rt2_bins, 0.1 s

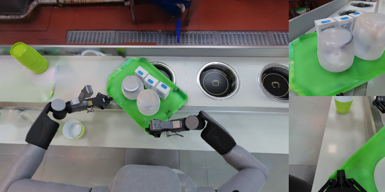R 261 23 129, -4 79 -61, 100 5 0, 0. L 425 222 131, 35 -77 -54, -91 -41 0, 0. Camera 153 0 1007, 31 4 -95, 1 -100 -4

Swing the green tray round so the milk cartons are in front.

0 125 138 128 129 129 129 255 133 129 128 128 127 133 255
